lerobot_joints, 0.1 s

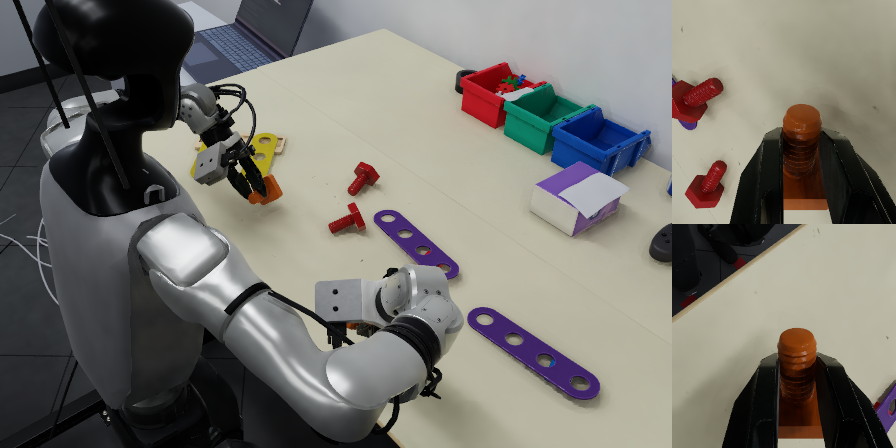R joints -23 -76 26 -4 -2 -47 58, 212 -151 61, 4 58 -81, 53 68 51, 19. L joints -26 69 -19 7 13 -48 -55, 265 182 54, 23 -53 -82, -52 64 -56, 19. Camera -188 -595 708, 49 61 -63, 78 -63 0
{"right_j1.pos": -22.8, "right_j2.pos": -76.0, "right_j3.pos": 25.9, "right_j4.pos": -4.0, "right_j5.pos": -2.1, "right_j6.pos": -46.6, "right_j7.pos": 58.1, "right_grip.pos": 23, "left_j1.pos": -26.5, "left_j2.pos": 69.4, "left_j3.pos": -19.3, "left_j4.pos": 7.5, "left_j5.pos": 13.0, "left_j6.pos": -48.5, "left_j7.pos": -55.3, "left_grip.pos": 23}

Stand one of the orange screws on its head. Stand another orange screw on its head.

{"right_j1.pos": -25.3, "right_j2.pos": -72.7, "right_j3.pos": 29.1, "right_j4.pos": 4.1, "right_j5.pos": 9.1, "right_j6.pos": -48.7, "right_j7.pos": 61.7, "right_grip.pos": 0, "left_j1.pos": -26.8, "left_j2.pos": 67.3, "left_j3.pos": -19.8, "left_j4.pos": 13.3, "left_j5.pos": 3.6, "left_j6.pos": -47.4, "left_j7.pos": -55.9, "left_grip.pos": 0}
